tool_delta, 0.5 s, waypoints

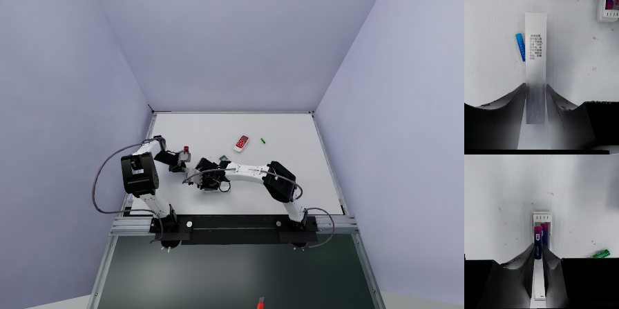R -115 913 345, -49 87 -2, -5 0 100, 9. L -255 899 454, 68 73 2, 4 0 -100, 26. Camera 957, 1 85 52, 100 -1 0

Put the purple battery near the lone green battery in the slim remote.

R495500504499501501491 L499500500500500500474
